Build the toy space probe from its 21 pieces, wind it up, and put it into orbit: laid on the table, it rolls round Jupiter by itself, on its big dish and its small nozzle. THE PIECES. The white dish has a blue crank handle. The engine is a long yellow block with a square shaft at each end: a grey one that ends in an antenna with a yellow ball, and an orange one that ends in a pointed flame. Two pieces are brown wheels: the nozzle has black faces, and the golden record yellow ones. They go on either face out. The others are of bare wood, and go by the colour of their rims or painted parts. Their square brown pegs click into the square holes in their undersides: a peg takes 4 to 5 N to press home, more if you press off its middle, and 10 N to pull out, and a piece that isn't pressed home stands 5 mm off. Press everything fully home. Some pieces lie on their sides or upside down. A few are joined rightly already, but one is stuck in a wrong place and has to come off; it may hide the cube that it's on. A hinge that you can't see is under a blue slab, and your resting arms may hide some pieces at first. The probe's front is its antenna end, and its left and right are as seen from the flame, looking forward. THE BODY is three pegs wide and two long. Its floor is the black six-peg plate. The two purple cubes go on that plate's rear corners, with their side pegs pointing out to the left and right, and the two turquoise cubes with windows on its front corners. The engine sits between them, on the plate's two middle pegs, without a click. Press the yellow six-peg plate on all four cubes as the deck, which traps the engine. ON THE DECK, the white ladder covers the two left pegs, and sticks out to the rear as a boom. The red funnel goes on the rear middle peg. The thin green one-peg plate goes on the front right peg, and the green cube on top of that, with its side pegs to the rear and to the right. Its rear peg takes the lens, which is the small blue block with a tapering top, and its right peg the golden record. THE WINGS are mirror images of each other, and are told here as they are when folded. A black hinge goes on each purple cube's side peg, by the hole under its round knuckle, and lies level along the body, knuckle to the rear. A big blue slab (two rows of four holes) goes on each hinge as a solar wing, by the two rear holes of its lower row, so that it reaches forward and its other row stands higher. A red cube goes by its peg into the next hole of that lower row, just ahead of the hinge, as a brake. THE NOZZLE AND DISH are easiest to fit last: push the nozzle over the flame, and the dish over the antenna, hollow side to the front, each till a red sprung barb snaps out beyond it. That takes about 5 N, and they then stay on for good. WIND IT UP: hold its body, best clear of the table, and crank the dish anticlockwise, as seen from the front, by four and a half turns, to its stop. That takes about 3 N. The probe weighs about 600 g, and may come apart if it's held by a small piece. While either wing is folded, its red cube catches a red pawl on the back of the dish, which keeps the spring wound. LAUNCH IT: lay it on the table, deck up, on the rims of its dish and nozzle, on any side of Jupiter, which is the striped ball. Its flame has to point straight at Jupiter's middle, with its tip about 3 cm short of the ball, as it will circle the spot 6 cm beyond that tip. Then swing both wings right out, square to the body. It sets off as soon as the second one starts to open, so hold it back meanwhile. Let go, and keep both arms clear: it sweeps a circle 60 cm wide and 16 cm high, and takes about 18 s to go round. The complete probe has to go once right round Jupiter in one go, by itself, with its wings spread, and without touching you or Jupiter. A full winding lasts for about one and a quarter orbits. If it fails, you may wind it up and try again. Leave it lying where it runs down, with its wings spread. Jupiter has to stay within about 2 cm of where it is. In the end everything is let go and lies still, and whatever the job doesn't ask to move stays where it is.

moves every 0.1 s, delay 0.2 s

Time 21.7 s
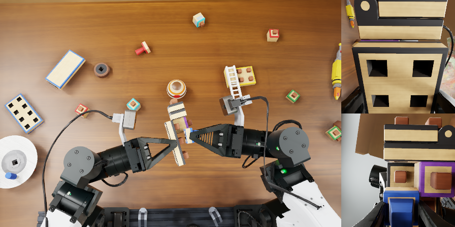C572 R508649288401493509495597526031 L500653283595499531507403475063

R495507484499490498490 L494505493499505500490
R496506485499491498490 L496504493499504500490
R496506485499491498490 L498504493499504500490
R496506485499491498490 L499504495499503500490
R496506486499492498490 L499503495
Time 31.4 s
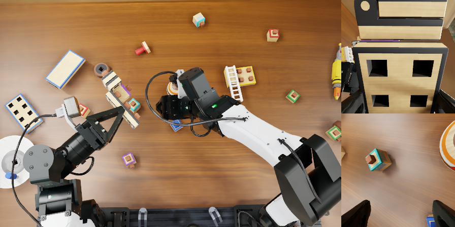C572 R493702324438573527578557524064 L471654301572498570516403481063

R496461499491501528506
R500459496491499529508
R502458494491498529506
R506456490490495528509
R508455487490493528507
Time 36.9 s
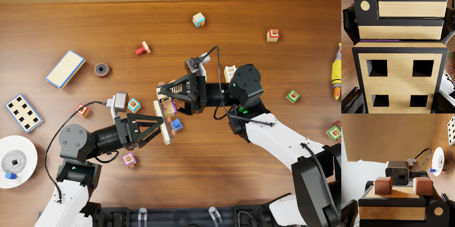C572 R492661314400500495499600506085 L493661297595498532500400493063

hold
hold
hold
R500500500500500500468
R500500500500500500468
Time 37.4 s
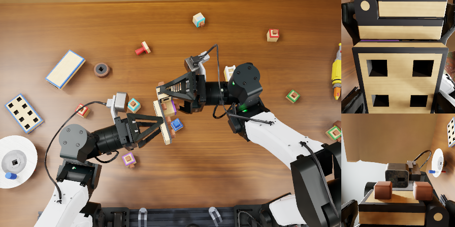C572 R492660315400500495499600507085 L493661297595498532500400493063

R500500500500500500484
R500500500500500500490
R500500500500500500490
R500499500500500500490
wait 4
L499500501499500499523
L500500500499500499523
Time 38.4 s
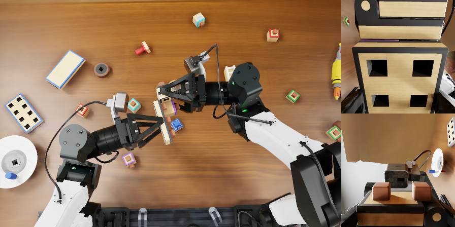C572 R492661315400500495500600506064 L493661297595498532500400493063

L500501501499500500514
L499503501
L500502501
hold
L487500498500499500500
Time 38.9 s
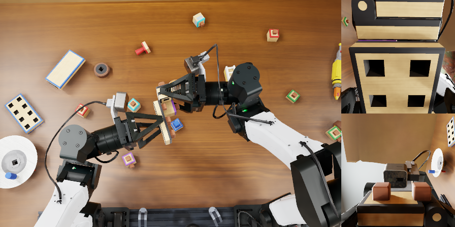C572 R492661315400500495500600506064 L493661297595498532500400493085

L475499496500498500500
L466494500504494502500
L465490505508493503500
R495504504506502497490 L470491516509488506500
R490508508513505494490 L474493526508485507500
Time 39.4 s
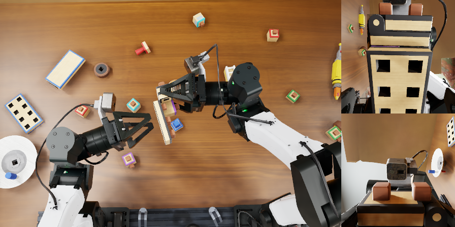C572 R492661315400500495500600506064 L483661299591498541501400494085

R490505508516505496490 L482488524511487507500
R490504508523505495490 L478485531513483511500
R490509509523505491490 L473490536511479513500
R489514507526504488490 L468491538512477517500
R490512506530502488490 L466492538512477520500
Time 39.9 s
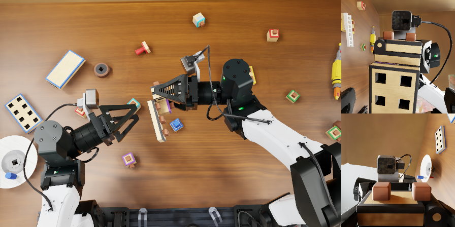C572 R488667317401511500511598515064 L475663306583506555510401496085

R492511504531500487490 L465493533511479522500
R494512502530499486490 L465493530511481523500
R496513500530497486490 L463494526509482525500
R497512499529495486490 L461495524508482527500
R499511497528493485490 L459494521507483528500
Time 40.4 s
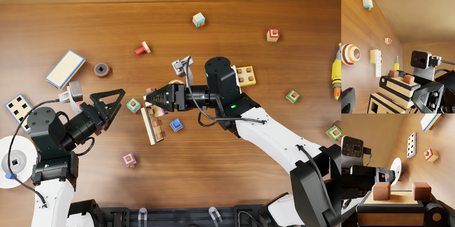C572 R485676318405532506531586540064 L464668316565524573532405502085

R499511496527491485490 L458495518505485529500
R501510495527490485490 L457495513503487530500
R502510494526488486490 L457495510502488531500
R503511493524487486490 L458495506501490531500
R504511492523486486490 L459495503499492531500
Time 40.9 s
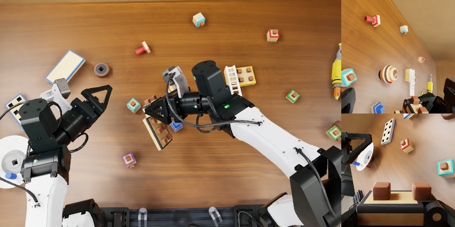C572 R485686315415552507544564563064 L452673318542545579557420516085

R505511491521485486490 L459495499497494531500
R506512490520484486490 L459494497496495531500
R507511490519482486490 L460493493495497531500
R507512490518481487490 L461492491494499531500
R508513490518480487490 L462491488493500530500
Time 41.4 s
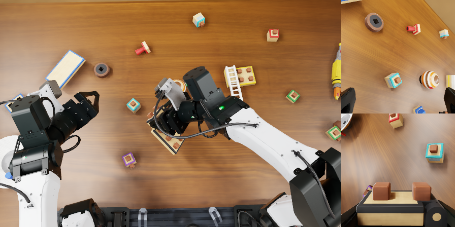C572 R489693310428569504542539582064 L440678314519566573578445530085

R509515489516480487490 L463491486491501529500
R510517488514480487490 L464490482490502528500
R510517488513479487490 L464489481489503527500
R511517488512478487490 L465487479488505526500
R512517488511478487490 L467486478487506526500
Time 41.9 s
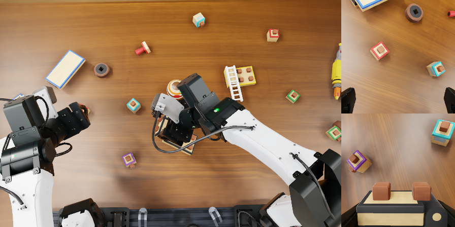C572 R493699304442581501525517595064 L431680305500582557590476535085

R513517488510477487490 L474485487493505520500
R514517487509477487490 L481485497498503514500
R514516487508476487490 L487486501501501509500
R515516487507476488490 L490486503502500506500
R515516488506476488490 L492487503503500505500
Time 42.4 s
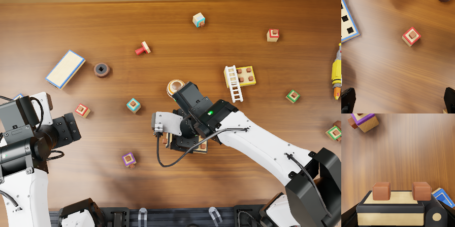C572 R500706298459591496500504600064 L425680298487588546595497531085

R515516488505476489490 L493487503503500504500
R510512491504482492490 L494489503502500503500
R506513495503488495490 L496492502
R505515496501492497490 L498497501
R505519494499494497490
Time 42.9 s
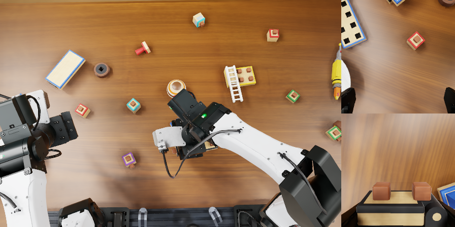C572 R504710295473596495475498597064 L423677299484586548595501531085

R505519493498495498490
R507519491497496497490
R507519489496498497490
R508521488496499498490
R507522488496499498490
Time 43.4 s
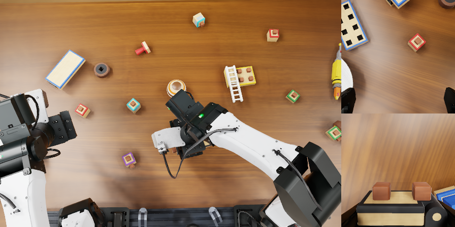C572 R504713296474596496470496595064 L423677299484586548595501531085

R508521488496499498490
R508517488495499497490
R508514488495499497490
R507513488496499498490
R507512488496500498490
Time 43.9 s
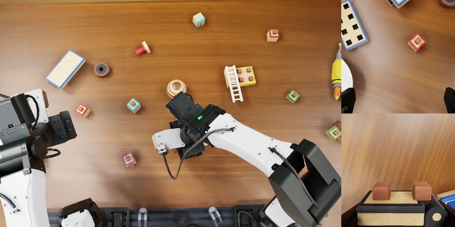C572 R504715296474596496470496595064 L423677299484586548595501531085

R507511488496500498490
R505509491496500499490
R502505494
R501503496
R500501497
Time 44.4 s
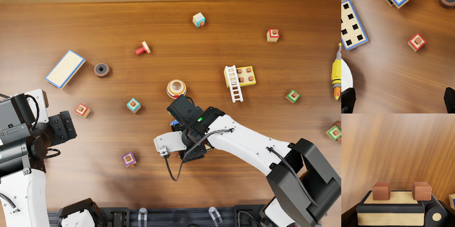C572 R506718294476597493469499595064 L423677299484586548595501531085

hold
hold
hold
hold
hold
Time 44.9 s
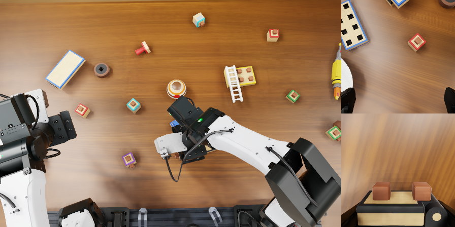C572 R506718293476597492469500595064 L423677299484586548595501531085

hold
R500500501501500500523
R500500501501500500523
R501500501500500499514
hold
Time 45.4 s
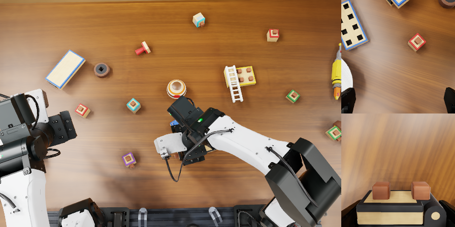C572 R505718293475597492469500595085 L423677299484586548595501531085

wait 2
R501484504500501501500
R502469507501502504500
R497457512503505503500
R491448518505509503500
R481458517503515501494
